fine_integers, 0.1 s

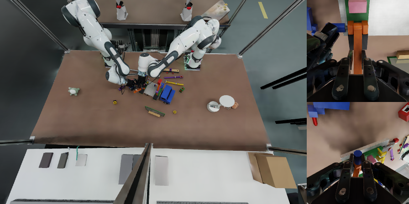R 380 -147 96, -15 61 -78, -81 37 45, 17. L 426 -110 140, 36 -16 -92, 42 91 1, 16. Camera 877 25 1053, -31 0 -95, -2 100 0
37983,-14717,9638,-13704,24553,9492,1712,42600,-10968,13980,5959,26800,-1138,1583

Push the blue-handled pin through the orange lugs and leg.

38378,-13912,9614,-13685,24514,9509,2,42302,-11151,13882,5995,26805,-1175,0
